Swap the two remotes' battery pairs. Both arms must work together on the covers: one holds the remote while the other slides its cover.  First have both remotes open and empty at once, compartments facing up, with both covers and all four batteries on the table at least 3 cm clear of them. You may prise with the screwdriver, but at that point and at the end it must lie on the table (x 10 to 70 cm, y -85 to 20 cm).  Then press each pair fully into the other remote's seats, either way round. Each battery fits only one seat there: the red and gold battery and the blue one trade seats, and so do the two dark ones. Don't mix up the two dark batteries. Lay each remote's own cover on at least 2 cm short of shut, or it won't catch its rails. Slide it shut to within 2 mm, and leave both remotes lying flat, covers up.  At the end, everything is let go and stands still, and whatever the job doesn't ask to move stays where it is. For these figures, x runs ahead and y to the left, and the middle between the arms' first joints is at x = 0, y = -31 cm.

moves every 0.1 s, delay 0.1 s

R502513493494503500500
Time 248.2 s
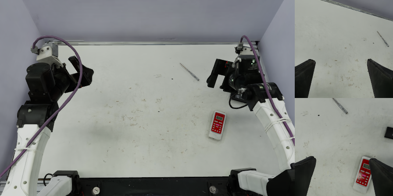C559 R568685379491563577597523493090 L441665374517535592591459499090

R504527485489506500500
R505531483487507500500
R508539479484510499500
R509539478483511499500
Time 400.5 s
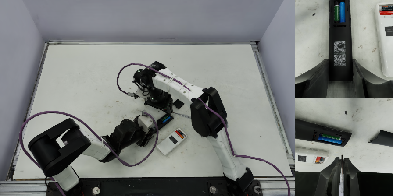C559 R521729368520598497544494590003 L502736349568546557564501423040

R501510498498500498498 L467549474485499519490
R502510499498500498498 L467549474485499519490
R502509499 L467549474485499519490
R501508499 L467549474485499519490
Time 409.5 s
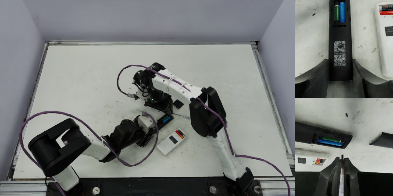C559 R521730368520598497544494590003 L502736349568546557564500423040

R501509498498500498498 L467549474485499519490
R501509498498500498498 L467549474485499519490
R502508499498500498498 L467549474485499519490
R501507499 L467549474485499519490
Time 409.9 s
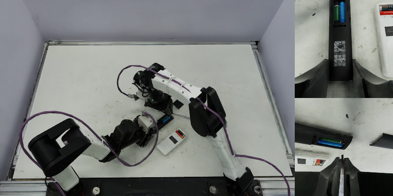C559 R521731367521598496544494590003 L502736349568546557564500423040

R501504499 L467549474485499519490
L467549474485499519490
R500498500 L467549474485499519490
R500498500 L467549474485499519490
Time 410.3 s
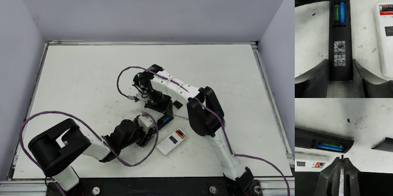C559 R522733367522597495544495590003 L502736349568546557564500423040

R500498500 L467549474485499519490
L467549474485499519490
R500498500 L467549474485499519490
L467549474485499519490
L467549474485499519490
L467549474485498519490
L467549474485499519490
L467549474485499519490
L467549474485499519490
L467549474485499519490
L467549474485499519490
L467549474485499519490
L467549474485499519490
L467549474485499519490
L467549474485499519490
R500499500 L467549474485499519490
R500500500 L467549474485499519490
L467549474485499519490
L467549474485499519490
L467549474485499519490
L467549474485499519490
L467549474485499519490
L467549474485499519490
L467549474485499519490
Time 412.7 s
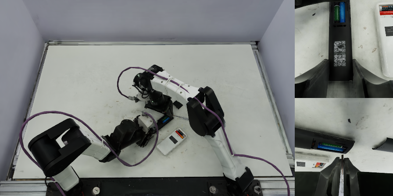C559 R522733367523597495544495590003 L502736349568546557564500423040

L467549474485499519490
L467549474485499519490
L467549474485499519490
L467549474485499519490
L467549474485499519490
L467549474485499519490
L467549474485499519490
L467549474485499519490
R502501501 L467549474485499519490
R504501502499501499498 L467549474485499519490
R505501503 L467549474485499519490
R506500505499502499498 L467549474485499519490
R507500505 L467549474485499519490
R508500506499503499498 L467549474485499519490
R508500506 L467549474485499519490
R507500505 L467549474485499519490
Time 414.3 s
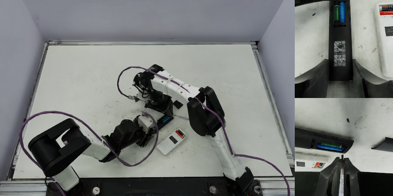C559 R522733367522597495545495589003 L502736349568546557564500423040

R506500504 L467549474485499519490
R504500503 L467549474485499519490
R504501503 L467549474485499519490
R503502502 L467549474485499519490
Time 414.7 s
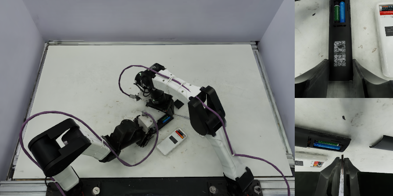C559 R523732368522597495546495589003 L502736349568546557564500423040

R502504500 L467549474485499519490
R501504499 L467549474485499519490
R500504499 L467549474485499519490
R500505500 L467549474485499519490
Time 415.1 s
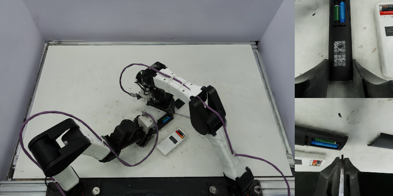C559 R524732369522597494546495588003 L502736349568546557564500423040

R500505500 L467549474485499519490
R500504499 L467549474485499519490
R499503500 L467549474485499519490
L467549474485499519490
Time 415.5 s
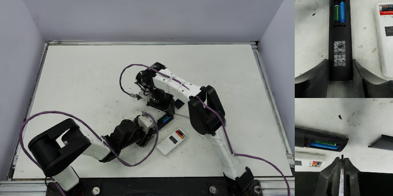C559 R524733368523597493546495588003 L502736349568546557564500423040

L467549474485499519490
L467549474485499519490
L467549474485499519490
L467549474485499519490
R498492499501499501498 L467549474485499519490
R496485498502499502498 L467549474485499519490
R493484497503498502498 L467549474485499519490
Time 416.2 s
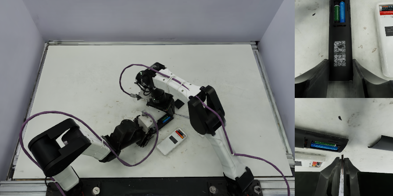C559 R524733369523597494546495588003 L502736349568546557564500423040

R492484496503497503498 L467549474485499519490
R490485496504497504498 L467549474485499519490
R490485496504497504498 L467549474485499519490
R492485497504498504498 L467549474485499519490
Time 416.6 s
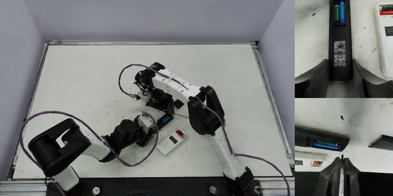C559 R522732368523597494545495589003 L502736349568546557564500423040

R494485499504498504498 L467549474485499519490
R496485500504499504498 L467549474485499519490
R496485500504499504498 L467549474485499519490
R496485500504499504498 L467549474485499519490
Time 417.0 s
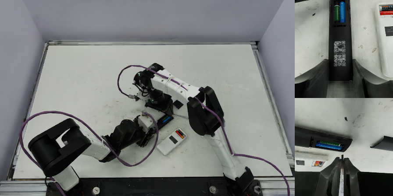C559 R522732368522597494545495589003 L502736349568546557564500423040

R496486499504499503498 L467549474485499519490
R498492499502499502498 L467549474485499519490
R499499498 L467549474485499519490
R501505498 L467549474485499519490
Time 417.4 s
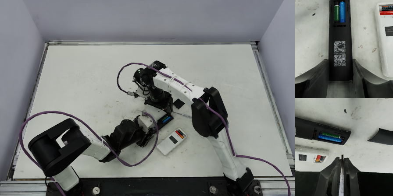C559 R521727368518598499544493589003 L502736349568546557564500423040

R501506499 L467549474485499519490
R501505500 L467549474485499519490
R500504500 L467549474485499519490
R500504500 L467549474485499519490
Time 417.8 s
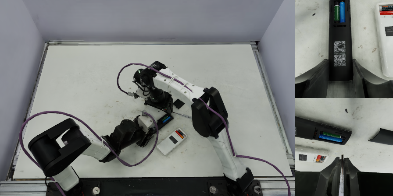C559 R521727368518598499544493589003 L502736349568546557564500423040

R500504500 L467549474485499519490
R501504500 L467549474485499519490
R501504500 L467549474485499519490
R500504500 L467549474485499519490
R500503500 L467549474485499519490
R501503500 L467549474485499519490
R500502500 L467549474485499519490
L467549474485499519490
L467549474485499519490
